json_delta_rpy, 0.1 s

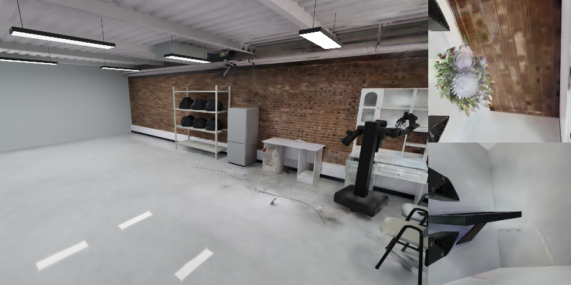R 693 -61 596, 73 47 -50, 39 -88 -26, 45. L 371 314 338, 92 -30 -27, -31 -95 -2, 108. Camera -3850 -1352 1109, 53 82 -23, 84 -54 0

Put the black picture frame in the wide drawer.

{"right": {"position": {"x": 6.4, "y": 0.2, "z": 4.6}, "rotation": {"roll": -0.2, "pitch": -0.1, "yaw": -0.2}, "grip": 0.37}}
